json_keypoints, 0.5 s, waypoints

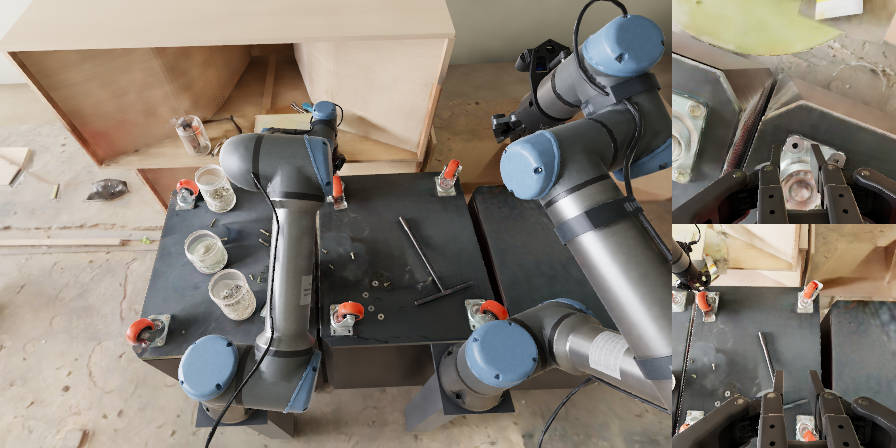R 373 -332 556, 46 2 -89, 2 -100 -1, 23. L 740 42 37, -1 0 -100, 37 -93 -1, 26. Camera -184 28 1089, 56 0 -83, -4 -100 -2
{"right": {"points": [318.3, -334.3, 663.0, 372.7, -310.5, 556.5, 373.8, -353.1, 556.1]}, "left": {"points": [740.6, 41.2, 157.3, 748.4, 20.2, 37.2, 731.3, 63.4, 37.5]}}

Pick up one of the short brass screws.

{"right": {"points": [426.1, -240.2, 527.7, 462.8, -212.8, 414.8, 464.8, -254.9, 413.1]}, "left": {"points": [740.5, 41.3, 165.4, 748.5, 20.0, 45.3, 731.3, 63.5, 45.6]}}
